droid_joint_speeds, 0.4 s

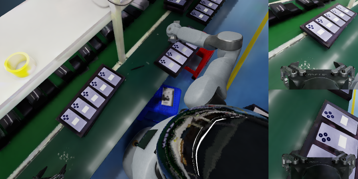R joints -45 11 -16 68 130 -22 61, 309 -815 22, -7 -55 -83, -90 -32 28, 102. L joints 49 19 25 -110 -74 7 34, 369 348 146, 39 -54 -74, -71 -69 14, 102. Camera 100 51 971, 24 -31 -92, -79 -61 0

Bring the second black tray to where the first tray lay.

[0.12, -0.01, 0.05, 0.01, 0.00, -0.13, 0.13, 0.00, 0.00, 0.00, 0.00, 0.00, 0.00, 0.00, 0.00, 0.00]
